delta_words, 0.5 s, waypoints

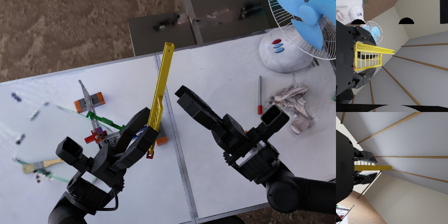R 33 705 287, -74 -52 43, -9 70 71, 40. L -31 706 236, 67 -47 57, 10 -71 -70, 87. Camera 1112, 0 94 34, 100 0 0

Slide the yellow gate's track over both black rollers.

R left 5 down 6 near 3 tipnear 1 open 1 L right 0 tipleft 1 close 41
